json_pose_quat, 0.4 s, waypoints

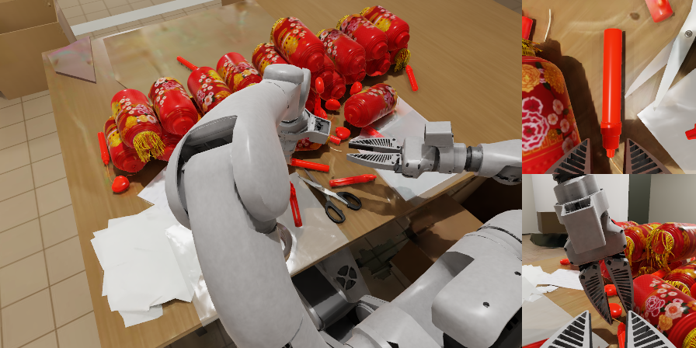R 344 -191 142, 75 63 -21, 64 -77 0, 31. L 480 -100 50, 18 -23 -96, -65 70 -29, 29. Camera 55 287 749, 48 -33 -81, -56 -83 0
{"right": {"position": [0.344, -0.191, 0.142], "rotation": [0.215, -0.732, -0.264, -0.590], "gripper": 0.031}, "left": {"position": [0.480, -0.100, 0.050], "rotation": [0.042, -0.362, 0.920, -0.143], "gripper": 0.029}}

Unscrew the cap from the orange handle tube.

{"right": {"gripper": 0.032}, "left": {"position": [0.473, -0.100, 0.064], "rotation": [0.036, -0.360, 0.921, -0.144]}}
